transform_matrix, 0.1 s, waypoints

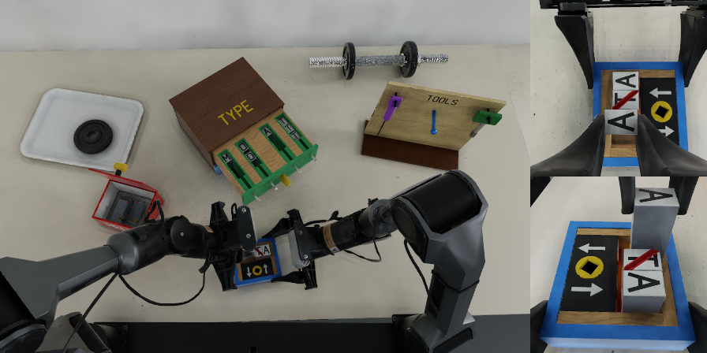R 162 -31 20, -14 81 -57, 99 17 0, 88. L 171 28 77, 8 -50 -86, -99 -15 -1, 22. Camera -1 -4 865, 38 -2 -92, -3 -100 1
right matrix: -0.094 0.986 -0.136 0.162 0.563 0.165 0.810 -0.031 0.821 -0.001 -0.571 0.020; gripper: 0.088
left matrix: 0.120 -0.989 0.085 0.171 -0.853 -0.146 -0.502 0.028 0.509 -0.012 -0.861 0.077; gripper: 0.022

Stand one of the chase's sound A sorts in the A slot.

right matrix: -0.100 0.986 -0.135 0.162 0.592 0.168 0.788 -0.038 0.800 -0.001 -0.600 0.010; gripper: 0.076
left matrix: 0.118 -0.989 0.087 0.170 -0.859 -0.145 -0.490 0.031 0.497 -0.017 -0.867 0.096; gripper: 0.017
